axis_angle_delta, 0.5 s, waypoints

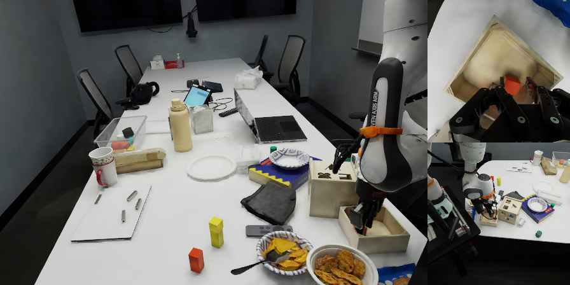R 279 -163 42, 1 1 -100, 14 99 2, 44. Camera 86 540 625, 68 -61 -42, -70 -71 -8

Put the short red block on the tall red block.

position: 0.2 -0.5 -0.6; rotation: -0.68 0.44 -0.58 1.4; gripper: 4.4
